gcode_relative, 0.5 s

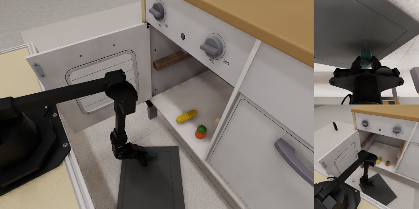R 286 -19 39, 57 -4 -82, 6 100 -1, 21. Camera 151 -314 742, 35 54 -76, 84 -54 0

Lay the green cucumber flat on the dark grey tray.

G91 G1 X-2.3 Y0.3 Z-10.6 A-0.1 B-0.3 C0.0 S15.4
